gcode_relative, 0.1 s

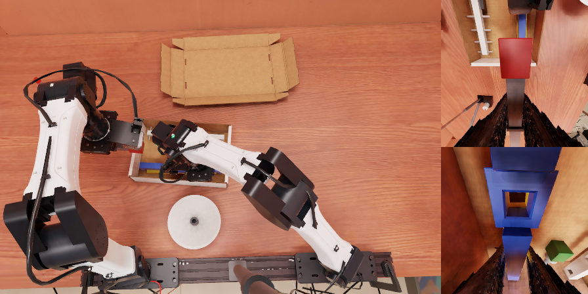R 273 72 18, 3 -17 -99, 100 -3 3, 26. L 307 300 153, -2 -1 -100, -99 11 2, 20. Camera 38 30 885, 33 0 -95, -3 -100 -1

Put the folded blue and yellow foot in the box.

T1 G91 G1 X0.5 Y0.5 Z-0.2 A0.0 B0.0 C0.0 S36.5
T2 G91 G1 X0.0 Y0.0 Z0.0 A0.0 B0.0 C0.0 S7.2
